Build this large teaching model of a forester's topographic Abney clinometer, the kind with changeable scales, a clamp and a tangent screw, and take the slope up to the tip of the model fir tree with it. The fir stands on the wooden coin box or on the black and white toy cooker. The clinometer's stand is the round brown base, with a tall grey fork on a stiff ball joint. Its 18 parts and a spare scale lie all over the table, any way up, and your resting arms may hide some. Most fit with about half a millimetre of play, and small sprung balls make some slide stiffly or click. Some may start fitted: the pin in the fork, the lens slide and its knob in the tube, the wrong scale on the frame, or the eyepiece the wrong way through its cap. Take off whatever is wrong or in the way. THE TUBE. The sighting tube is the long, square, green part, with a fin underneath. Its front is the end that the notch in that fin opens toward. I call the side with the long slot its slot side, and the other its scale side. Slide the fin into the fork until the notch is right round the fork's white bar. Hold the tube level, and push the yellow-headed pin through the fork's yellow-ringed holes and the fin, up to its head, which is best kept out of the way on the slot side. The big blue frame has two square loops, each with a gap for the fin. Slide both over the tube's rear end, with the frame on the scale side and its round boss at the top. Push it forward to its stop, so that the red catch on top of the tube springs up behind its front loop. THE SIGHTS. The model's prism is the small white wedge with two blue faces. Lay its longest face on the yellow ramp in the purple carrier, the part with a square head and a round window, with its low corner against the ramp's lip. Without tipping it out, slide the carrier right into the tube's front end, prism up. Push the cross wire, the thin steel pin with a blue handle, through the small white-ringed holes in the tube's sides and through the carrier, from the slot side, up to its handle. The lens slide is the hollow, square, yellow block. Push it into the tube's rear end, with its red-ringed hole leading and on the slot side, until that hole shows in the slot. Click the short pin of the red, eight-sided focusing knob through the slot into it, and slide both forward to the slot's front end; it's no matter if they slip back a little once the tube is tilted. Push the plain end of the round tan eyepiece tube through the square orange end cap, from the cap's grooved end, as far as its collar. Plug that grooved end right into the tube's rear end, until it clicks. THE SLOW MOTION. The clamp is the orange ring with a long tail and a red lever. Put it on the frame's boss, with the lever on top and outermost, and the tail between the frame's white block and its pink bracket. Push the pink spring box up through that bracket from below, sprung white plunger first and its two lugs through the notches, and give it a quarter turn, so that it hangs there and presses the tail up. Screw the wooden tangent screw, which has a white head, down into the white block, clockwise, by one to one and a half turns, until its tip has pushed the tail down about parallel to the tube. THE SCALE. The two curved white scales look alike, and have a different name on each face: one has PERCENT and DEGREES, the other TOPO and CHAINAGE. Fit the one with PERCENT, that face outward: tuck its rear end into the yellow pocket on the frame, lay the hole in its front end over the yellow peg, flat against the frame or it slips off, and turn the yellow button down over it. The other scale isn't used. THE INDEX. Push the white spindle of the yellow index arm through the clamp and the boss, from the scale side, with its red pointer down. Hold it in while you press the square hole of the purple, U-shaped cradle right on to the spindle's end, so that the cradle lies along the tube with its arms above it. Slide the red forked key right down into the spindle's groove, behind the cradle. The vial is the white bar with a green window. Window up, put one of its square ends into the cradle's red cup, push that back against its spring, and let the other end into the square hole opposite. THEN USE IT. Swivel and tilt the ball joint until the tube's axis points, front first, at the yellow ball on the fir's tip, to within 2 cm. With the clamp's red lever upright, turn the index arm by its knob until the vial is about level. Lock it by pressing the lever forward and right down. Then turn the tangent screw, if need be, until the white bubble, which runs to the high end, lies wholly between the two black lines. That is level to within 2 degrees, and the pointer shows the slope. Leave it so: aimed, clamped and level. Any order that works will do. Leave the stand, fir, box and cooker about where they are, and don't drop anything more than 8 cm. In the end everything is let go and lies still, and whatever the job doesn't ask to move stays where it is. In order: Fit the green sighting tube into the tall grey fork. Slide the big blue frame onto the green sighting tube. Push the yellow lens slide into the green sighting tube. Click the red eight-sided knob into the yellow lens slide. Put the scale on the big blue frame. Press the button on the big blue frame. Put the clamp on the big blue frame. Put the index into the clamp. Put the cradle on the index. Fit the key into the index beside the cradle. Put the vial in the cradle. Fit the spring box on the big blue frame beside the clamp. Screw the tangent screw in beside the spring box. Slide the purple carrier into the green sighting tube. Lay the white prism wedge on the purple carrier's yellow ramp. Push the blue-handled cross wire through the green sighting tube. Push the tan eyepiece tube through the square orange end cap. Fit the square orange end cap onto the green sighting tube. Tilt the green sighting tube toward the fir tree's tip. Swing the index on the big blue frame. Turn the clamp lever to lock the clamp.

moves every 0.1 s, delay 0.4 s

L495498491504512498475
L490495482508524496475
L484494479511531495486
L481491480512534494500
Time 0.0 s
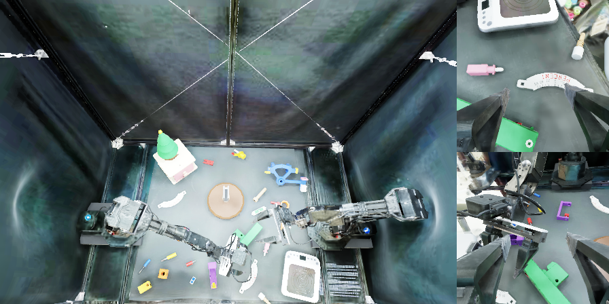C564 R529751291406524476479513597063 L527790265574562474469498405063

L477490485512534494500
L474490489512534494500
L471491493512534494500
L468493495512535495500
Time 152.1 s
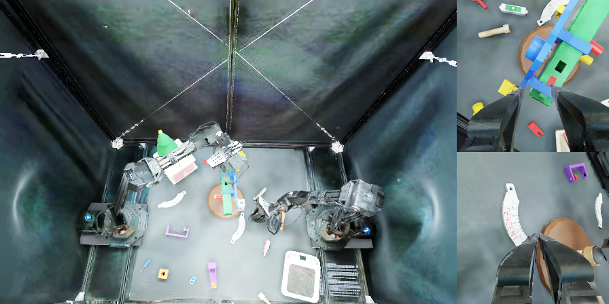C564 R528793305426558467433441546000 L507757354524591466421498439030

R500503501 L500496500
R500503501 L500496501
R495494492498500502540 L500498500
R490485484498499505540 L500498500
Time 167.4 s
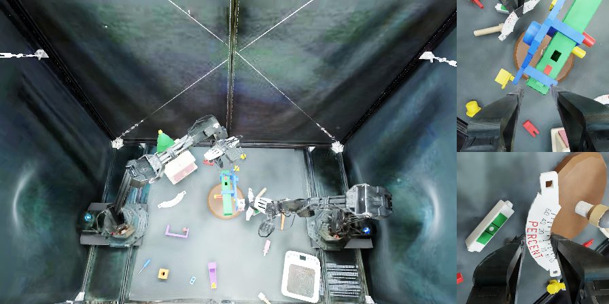C564 R529798330438577516424436513026 L504755358523588459421493439030

R502458545504503535490
R510460538504502531490
R501474511501496522490
R490486489498490516490
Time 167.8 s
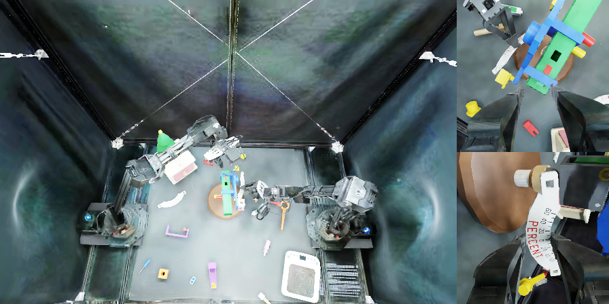C564 R521787349411541520461409515026 L504755358523588459421493439030

R482496473496486509490
R480498470495486506490
R483495475497488506490
R487492482499490507490
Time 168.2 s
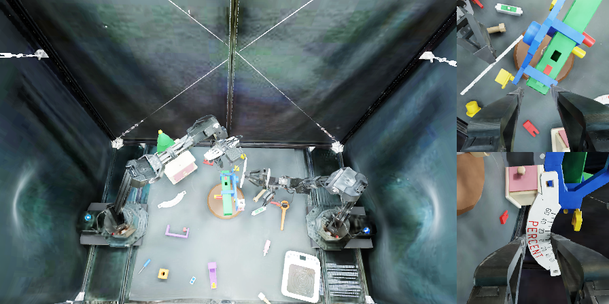C564 R522779356403514518488402514025 L504755358523588459421493439030

R493482490501493511490
R496474495502494514490
R498478499502497511490
R499487503502499506490
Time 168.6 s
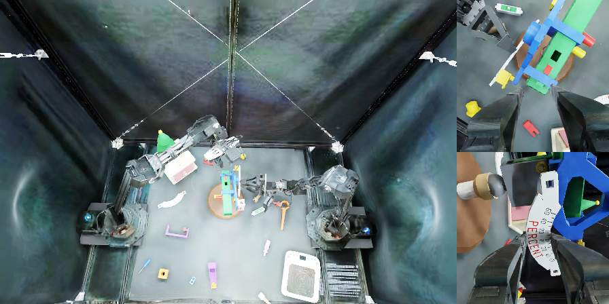C564 R518779347401509503491402516025 L504755358523588459421493439030

R498492503501500503490
R498493503
R498493503
R498493503
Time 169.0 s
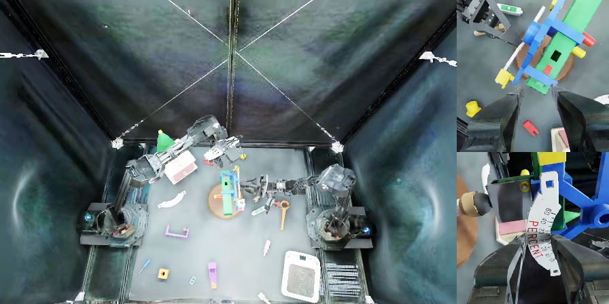C564 R517774344400499498500401515025 L504755358523588459421493439030

R498494502
R499495503
R500497502
R500497502
R500498501
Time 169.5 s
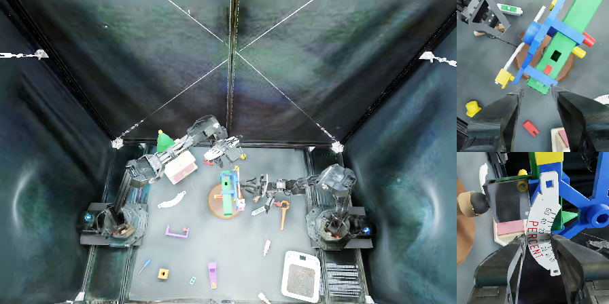C564 R517774345400498499501401515025 L504756358523588459421493439030

hold
hold
R497499499500500502490
R494499498500501504490
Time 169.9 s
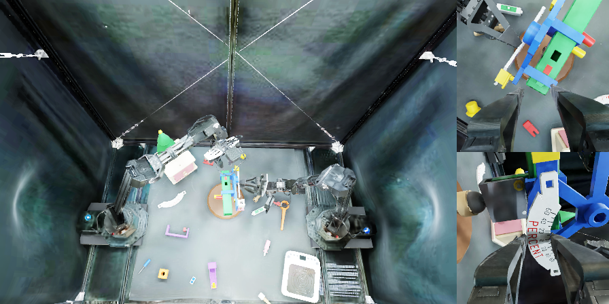C564 R517773345400498499502401515025 L504756358523588459421492439030

R494500497500500504490
R492502495500500503478
R492503496500501503490
R493504496500501502500
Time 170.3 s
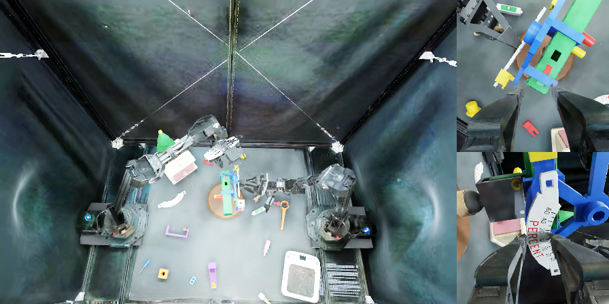C564 R517772346400495500504401515024 L504756358523588459421492439030

R495504494
R500500500
R500500500500500500500
hold
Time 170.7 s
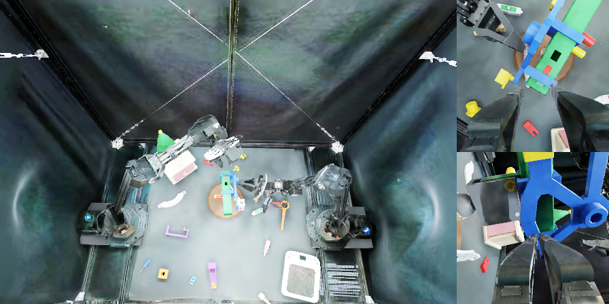C564 R514771345400491502510402515000 L504756358523588459421492439030

hold
R499500498
R499500498
R499500498
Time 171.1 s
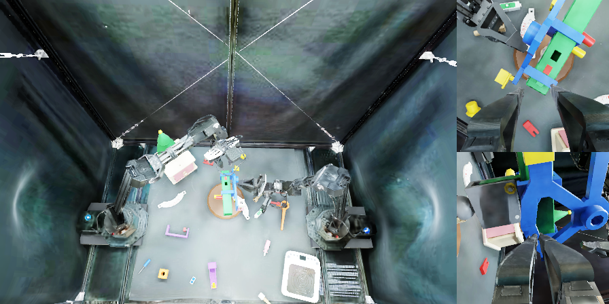C564 R514771346400490502510402515000 L504756358523588459421492439030

R499500498
hold
R502502498 L501499500501499500500
R505504497 L502499499503498499500
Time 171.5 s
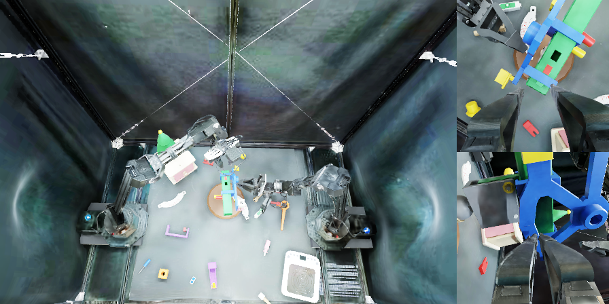C564 R514771346401490502510402515000 L504756358523588459421492439030

R507506497500499499500 L503498499504497499500
R509509497 L504494497504497499500
R509510498 L503493496504498499500
R507510500 L502493496
R505509500 L501493497
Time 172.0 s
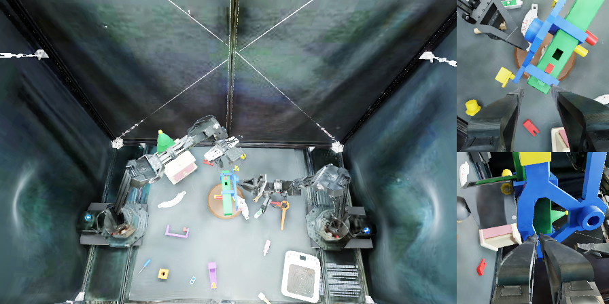C564 R514770345401488501512402514000 L504757359524589461422494437030

R504508500 L500494497
R504509500 L500493498
R504508500 L500493498
R503505500 L501495498
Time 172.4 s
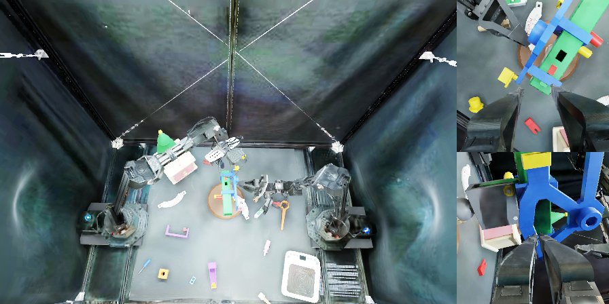C564 R516771344401488500512402514000 L505757358524590464423495436030

R502503501 L501497498
R502502500
hold
hold
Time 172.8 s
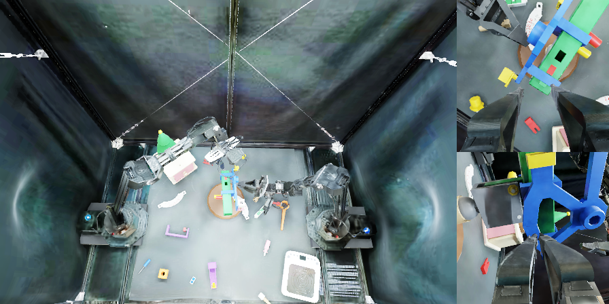C564 R516772344401490501510402514000 L505755358525590464423496436030

hold
hold
R512503501501499499500 L504490492503501498500
R524506502 L508480483506502497500
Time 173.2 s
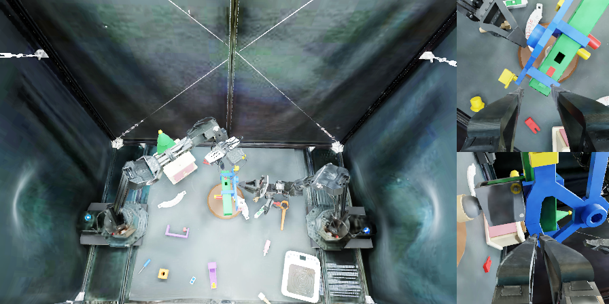C564 R517773344400490501510402515000 L505755357525590465423496436030

R530505503 L509472475508504495509
R529505500 L510469472509505494509
R527504496 L510468474509504494505
R522503496 L508468475509503494500
R519502497 L507468476509503493500
R517501496 L506467474509503492500
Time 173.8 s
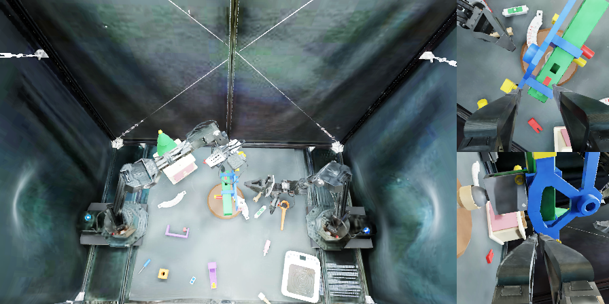C564 R526774345400491500509401513000 L508747350528592471421505439038

R511501497 L505477483506502494500
R505500498 L508485479507504495500
R501500498 L511489475508506495500
R501499498 L514489468509508494500
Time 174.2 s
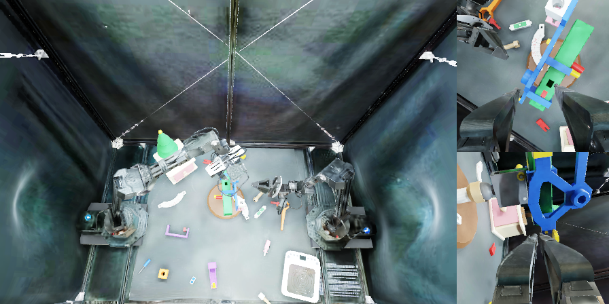C564 R533775345400491500509401514000 L510736340533592479419517444038

L516500466509510496500
L518511468510511498500
L519518470509511499500
L519520469509512499500
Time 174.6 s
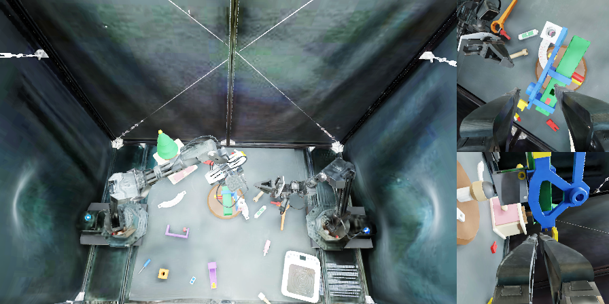C564 R534775345400491500509401514000 L513730331539591485417527451038

L519523468510512499500
L518524470509511500500
L518527469510512500500
L517528468510512500500
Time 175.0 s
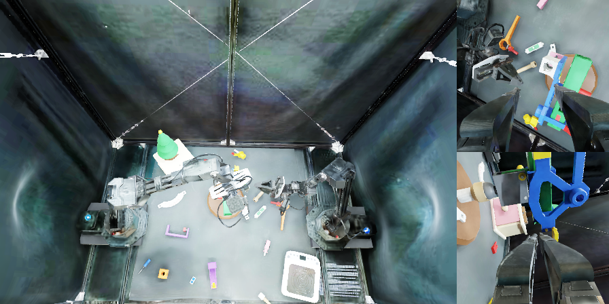C564 R534775344400491500509401514000 L519731319542590489413536466038

L517529470510511501500
L520534479512507501500
L524542488514504502500
L526545493515502502500
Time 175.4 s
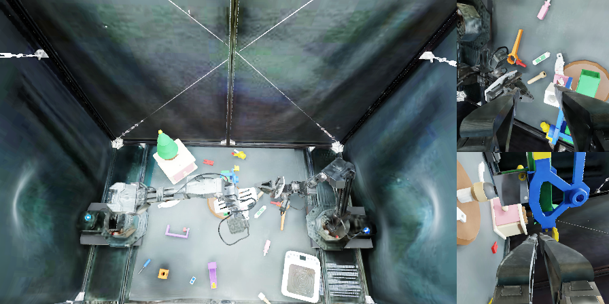C564 R534775344400491500509401514000 L524736307544590493411542484038

L526546496516501502500
L527544496517500501500
L526540497516500500500
L526538495516502499500
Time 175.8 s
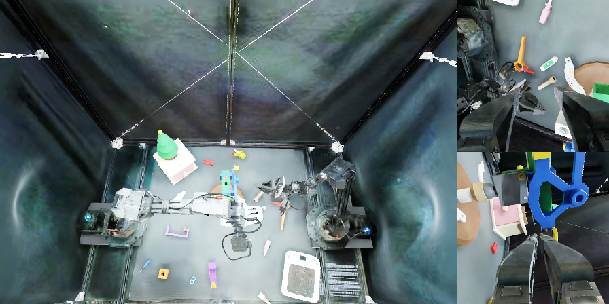C564 R534775344400491500509401514000 L531745300544590504410544497038

L527536492517503497500
L524533492515503497500
L523531489515504497500
L524531488516505496500
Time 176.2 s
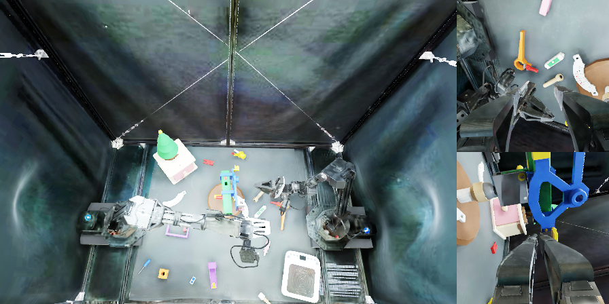C564 R534775344400491500509401514000 L538758297544588519410543506038

L521528488514504496500
L519529486514505497500
L519531486516506497500
L517528488514506497500
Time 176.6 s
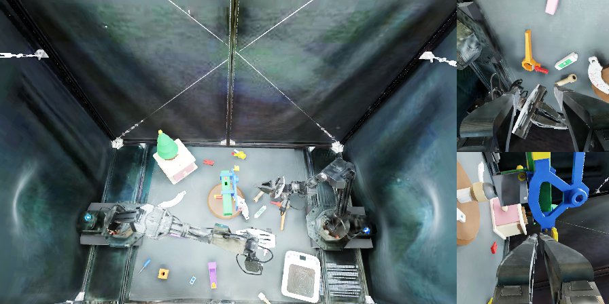C564 R534775344400491500509401514000 L545769293548581532412544519038

L506529502510501502500
L496528519507496506500
L495523523505495506500
L490521531504493508500
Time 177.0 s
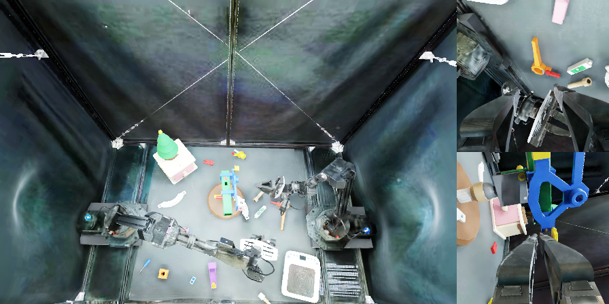C564 R534775344400491500509401514000 L550779288553574541415543532038

L484524538502491511500
L480526541502490513500
L477526542501489514500
L474526541501489515500
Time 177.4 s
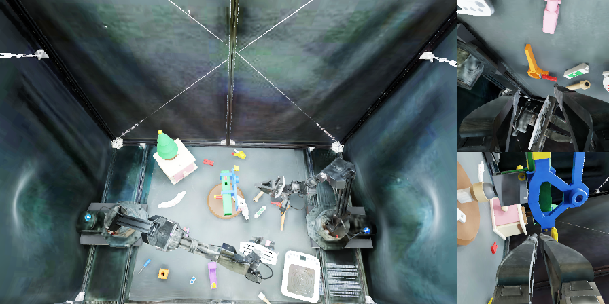C564 R534775344400491500509401514000 L549784290548575546413537532038

L475525537501490514500
L476522533501491513500
L478521529500493512500
L481518525500494511500
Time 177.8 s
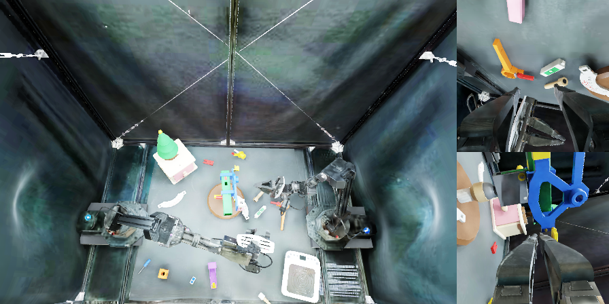C564 R534775344400491500509401514000 L541790301531581550405524520038

L484516522501495509500
L489512518501496507500
L490512516501497506500
L490512515501497506500
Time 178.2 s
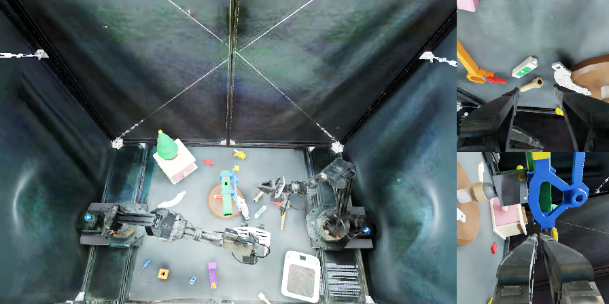C564 R534775344400491500509401514000 L534794309517584551402513512038

L490511516501497506500
L490511517501497506500
L490512515501497506500
L490512515501497506500
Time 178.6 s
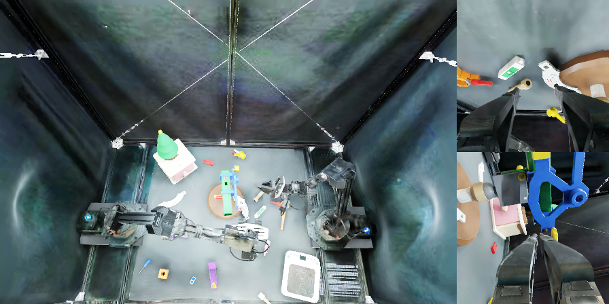C564 R534775344400491500509401514000 L531796311511586550401508508038

L492511514502498505500
L494510512502499504500
L496510510502499503500
L496509510502499503500
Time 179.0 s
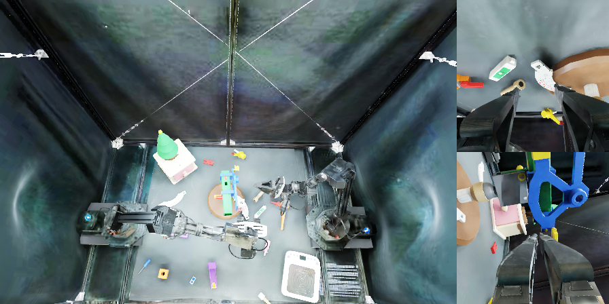C564 R534775344400491500509401514000 L529796313507586550400505505038

L496509510502499503500
L497508510502500503500
L498506508
L498504506
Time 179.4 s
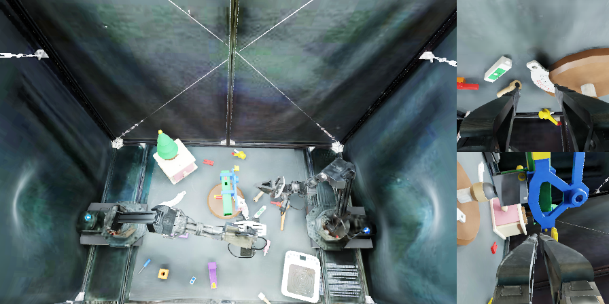C564 R534775344400491500509401514000 L528797314506586550400504505038

L499503503
L500502501
hold
hold
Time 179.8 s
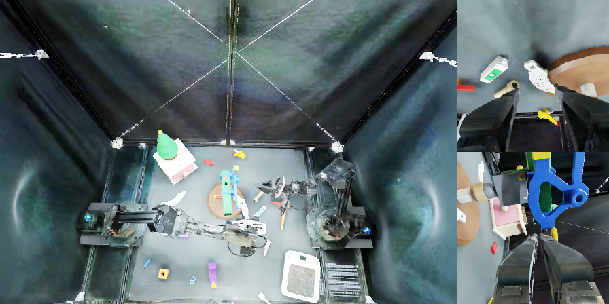C564 R534775344400491500509401514000 L528799316504586551400502504038

hold
hold
hold
hold
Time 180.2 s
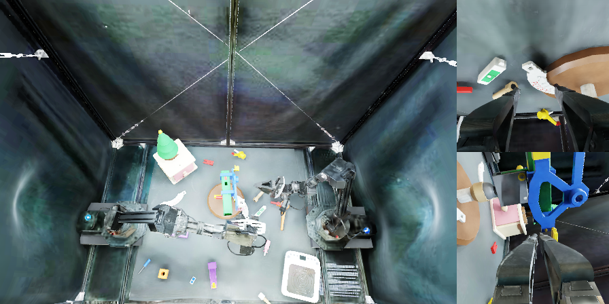C564 R534775344400491500509401514000 L527799316503586551400501505038

L500507503499500500500
L500514507
L500517509498500501500
L498517510
L498514508
L498511505
L499510504
L499508503
L498509504
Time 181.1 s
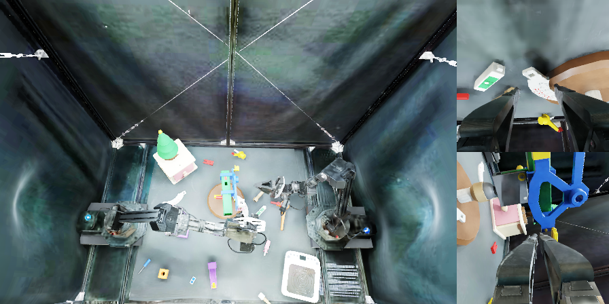C564 R534775344400491500509401514000 L528804320503586550400501505038

L498509504
L498508504
L498505503
L498504501
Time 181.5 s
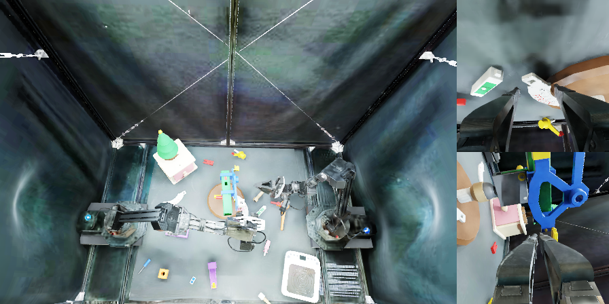C564 R534775344400491500509401514000 L528807321503587550400501505038

L498504501
L498503501
L499502501
hold
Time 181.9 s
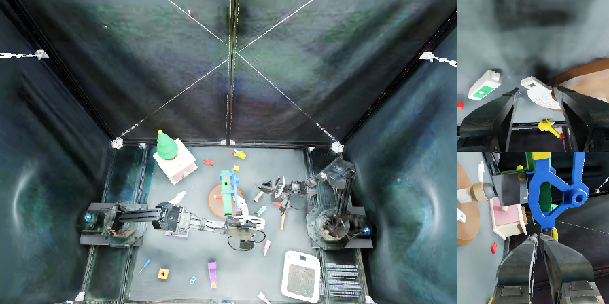C564 R534775344400491500509401514000 L528808322503587550400501505038

hold
hold
hold
L500500500500499500487
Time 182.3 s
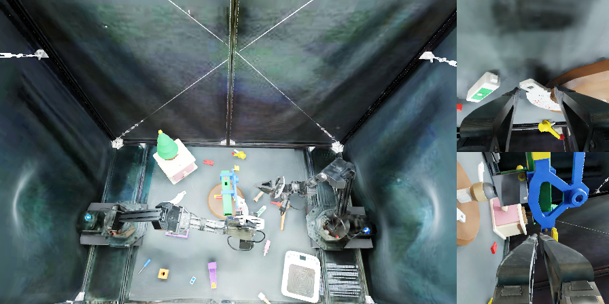C564 R534775344400491500509401514000 L528809322503587550400500505038

L500499500500499499487
L500500499500500499493
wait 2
L501497499
L500497499500500500473
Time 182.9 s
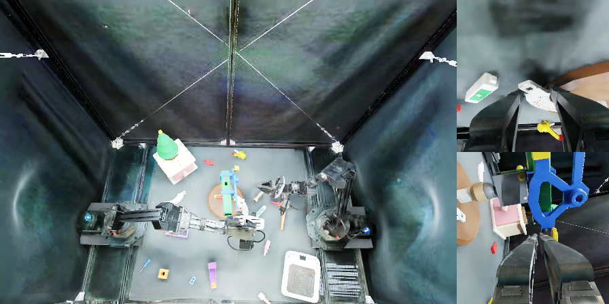C564 R534775344400491500509401514000 L527809322502587550400500505027

L501497499500500500473
L501497499500500500475
L501498499500500500475
L502498499500500499475
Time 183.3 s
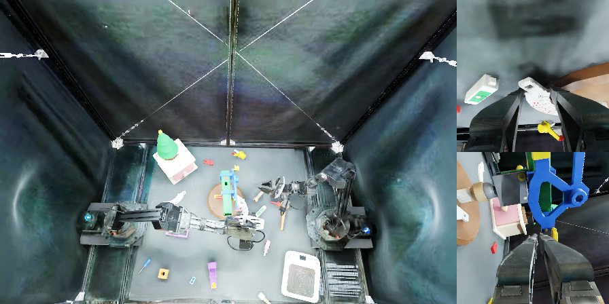C564 R534775344400491500509401514000 L527809322503587550400500505026

L502498499
L502498499
L502498500
L501498500
